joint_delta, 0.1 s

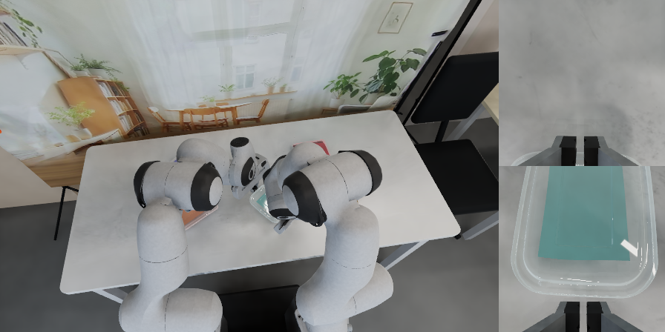R joints 12 19 7 -150 107 176 -87, 355 -167 42, 17 17 -97, 69 -72 0, 5. L joints -7 36 -19 -119 -3 148 -17, 500 -40 46, -17 -16 -97, 68 -74 1, 6. Camera -131 20 1182, 55 -4 -83, -10 -99 -2

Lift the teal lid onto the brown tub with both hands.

R481357514400195480807502 L509426477484467436488501
